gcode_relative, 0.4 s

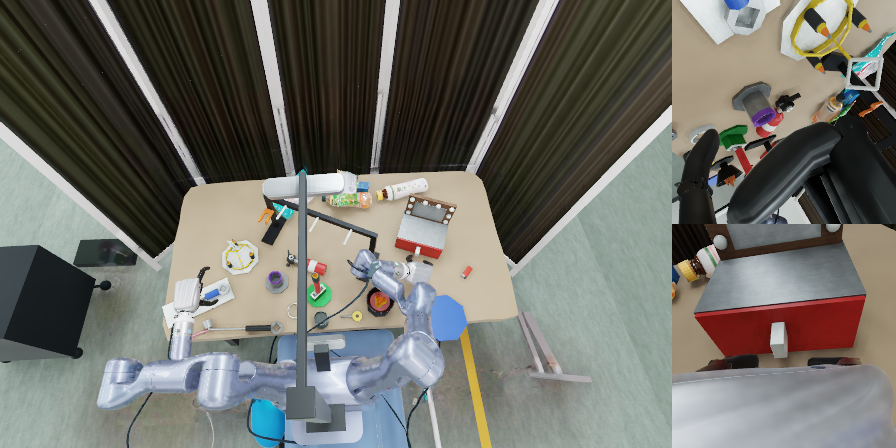R 411 -362 66, 82 -22 -52, -34 -93 -15, 42, tips -12 88 136, -25 118 152, -27 73 96, -43 81 86, -57 79 69. L 326 368 159, 48 -66 -58, 85 17 51, 99, tips 29 59 145, 40 150 147, 37 72 85, 53 78 76, 67 77 62. Camera -114 -38 1331, 48 -2 -88, -6 -100 -1

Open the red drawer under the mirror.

T1 G91 G1 X6.5 Y2.5 Z1.1 A0.5 B-1.9 C-1.5 S39.6
